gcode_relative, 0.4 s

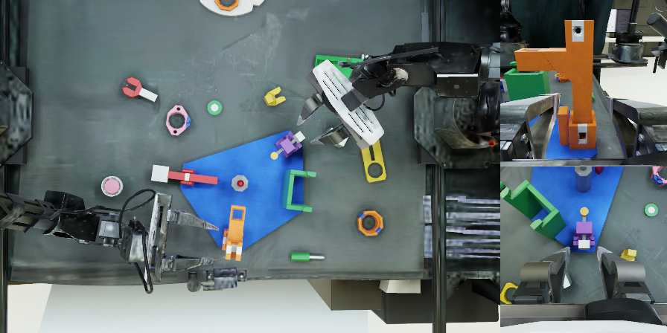R -35 -146 104, -31 40 -87, 79 61 0, 36. L -234 36 90, -14 -99 -2, -99 14 0, 48. Camera -122 0 852, 3 -6 -100, 0 -100 6

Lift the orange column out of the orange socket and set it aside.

T1 G91 G1 X0.0 Y0.0 Z0.0 A0.0 B0.0 C0.0 S36.6
T2 G91 G1 X0.2 Y-0.1 Z0.4 A0.0 B0.0 C0.0 S48.4
